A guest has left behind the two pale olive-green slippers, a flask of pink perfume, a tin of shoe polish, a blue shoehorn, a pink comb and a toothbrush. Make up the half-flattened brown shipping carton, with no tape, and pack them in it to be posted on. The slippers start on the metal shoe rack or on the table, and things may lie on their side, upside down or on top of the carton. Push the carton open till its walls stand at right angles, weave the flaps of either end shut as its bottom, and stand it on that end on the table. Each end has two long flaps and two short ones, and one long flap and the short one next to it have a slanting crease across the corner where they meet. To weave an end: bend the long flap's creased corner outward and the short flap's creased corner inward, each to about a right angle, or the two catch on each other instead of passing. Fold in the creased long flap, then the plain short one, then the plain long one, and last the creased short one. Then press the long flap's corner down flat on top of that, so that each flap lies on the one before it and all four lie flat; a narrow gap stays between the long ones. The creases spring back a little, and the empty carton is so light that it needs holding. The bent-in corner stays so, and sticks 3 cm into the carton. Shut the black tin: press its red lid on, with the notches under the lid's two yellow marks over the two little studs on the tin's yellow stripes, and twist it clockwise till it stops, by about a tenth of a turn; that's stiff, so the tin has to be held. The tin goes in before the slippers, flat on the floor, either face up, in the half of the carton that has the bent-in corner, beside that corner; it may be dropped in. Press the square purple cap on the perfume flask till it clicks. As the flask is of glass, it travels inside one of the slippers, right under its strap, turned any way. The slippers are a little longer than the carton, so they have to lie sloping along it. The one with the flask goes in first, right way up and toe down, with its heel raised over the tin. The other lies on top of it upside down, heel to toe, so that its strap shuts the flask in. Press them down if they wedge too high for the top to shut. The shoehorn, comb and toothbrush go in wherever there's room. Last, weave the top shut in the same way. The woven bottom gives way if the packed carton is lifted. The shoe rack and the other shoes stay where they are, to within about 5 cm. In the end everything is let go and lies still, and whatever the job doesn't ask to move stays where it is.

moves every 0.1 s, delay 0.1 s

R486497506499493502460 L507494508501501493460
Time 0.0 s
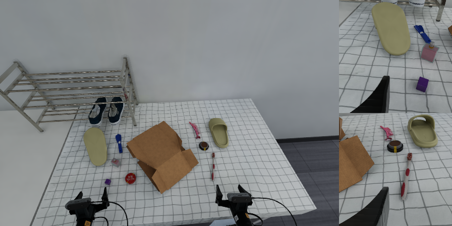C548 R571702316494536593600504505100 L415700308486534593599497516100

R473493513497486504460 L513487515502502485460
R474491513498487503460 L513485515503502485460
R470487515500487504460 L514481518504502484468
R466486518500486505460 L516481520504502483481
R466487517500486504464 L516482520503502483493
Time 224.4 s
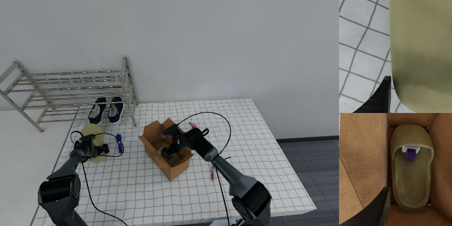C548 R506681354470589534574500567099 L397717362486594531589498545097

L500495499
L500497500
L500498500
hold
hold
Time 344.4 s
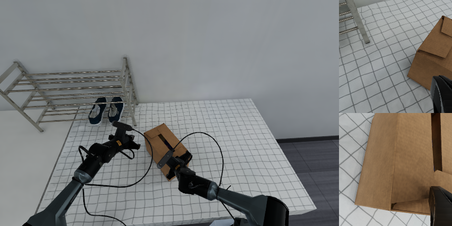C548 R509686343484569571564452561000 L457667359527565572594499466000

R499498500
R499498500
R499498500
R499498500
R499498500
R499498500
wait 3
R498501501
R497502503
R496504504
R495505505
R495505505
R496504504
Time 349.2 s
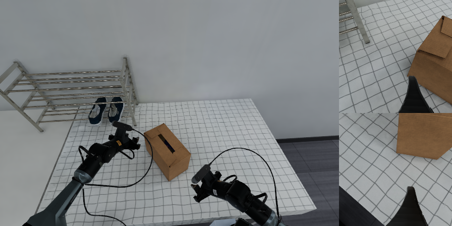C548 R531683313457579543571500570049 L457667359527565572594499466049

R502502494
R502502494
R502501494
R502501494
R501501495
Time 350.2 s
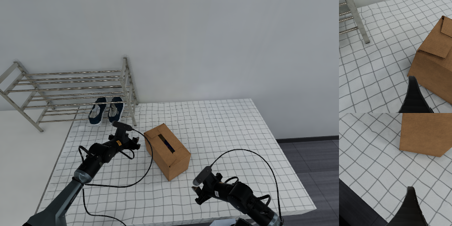C548 R532684311456580542570501571049 L457667359527565572594499466049

hold
hold
hold
hold
hold
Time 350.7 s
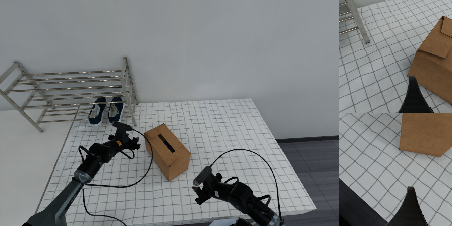C548 R532684311456580542570501571049 L457667359527565572594499466049

hold
hold
hold
hold
hold
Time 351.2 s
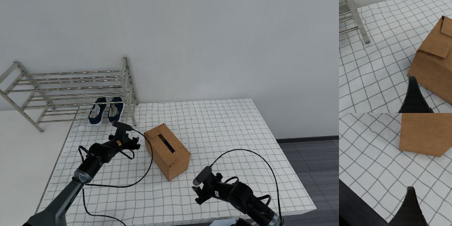C548 R532684311456580542570501571049 L457667359527565572594499466049

done
